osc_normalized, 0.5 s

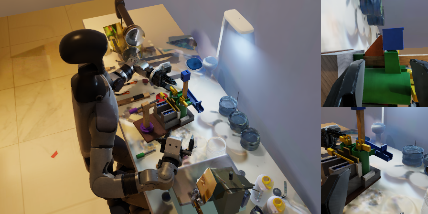R 236 -196 174, 62 79 -2, 79 -62 0, 69. L 331 107 87, 58 -81 -10, -1 -13 99, 39. Camera -43 -771 1028, 22 63 -75, 94 -33 0

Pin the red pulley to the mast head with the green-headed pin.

[0.000, 0.000, 0.000, 0.000, 0.000, 0.000, -0.73, -0.092, 0.089, -0.006, 0.319, -0.397, -0.215, -0.34]
